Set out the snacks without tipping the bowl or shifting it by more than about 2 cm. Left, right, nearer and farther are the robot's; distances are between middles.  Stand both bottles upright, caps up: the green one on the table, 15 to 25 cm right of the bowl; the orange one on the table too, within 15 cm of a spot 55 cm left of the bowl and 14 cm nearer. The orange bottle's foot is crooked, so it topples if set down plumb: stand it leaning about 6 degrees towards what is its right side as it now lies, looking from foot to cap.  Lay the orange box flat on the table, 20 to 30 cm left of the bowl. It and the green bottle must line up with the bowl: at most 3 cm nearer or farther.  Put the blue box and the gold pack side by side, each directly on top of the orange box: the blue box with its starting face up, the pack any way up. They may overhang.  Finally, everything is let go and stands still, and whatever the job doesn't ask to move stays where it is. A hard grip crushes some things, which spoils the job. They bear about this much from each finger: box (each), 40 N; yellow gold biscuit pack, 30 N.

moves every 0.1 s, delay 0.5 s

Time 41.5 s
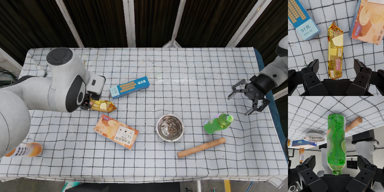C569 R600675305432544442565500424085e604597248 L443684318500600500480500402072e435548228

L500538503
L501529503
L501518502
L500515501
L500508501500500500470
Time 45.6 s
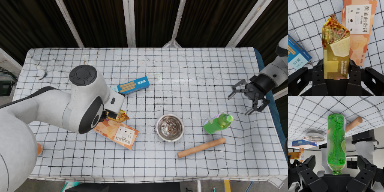C569 R600675305432544442565500424085e604597248 L464681300500600500465500407042e435545215

L499518501
L500512500
L500509500
L500505500
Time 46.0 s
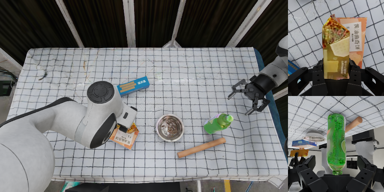C569 R600675305432544442565500424085e604597248 L473687292500600500458500409042e437545216

L500503500
L500502499
L500502499
L499502499
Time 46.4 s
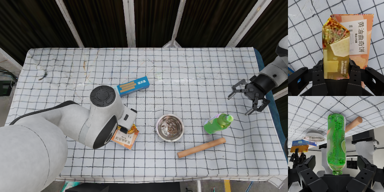C569 R600675305432544442565500424085e604597248 L472694293500600500458500409042e440547222

L499502499
L499502499
L499502499
L499501499500500500516
L499500499500500500516
L500500499500500500514
L500499500500500500505
hold
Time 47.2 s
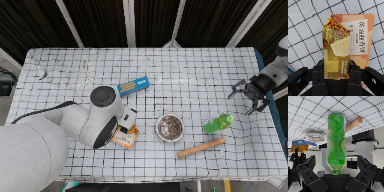C569 R600675305432544442565500424085e604597248 L472694293500600500458500409042e440547223

hold
hold
hold
L500492500
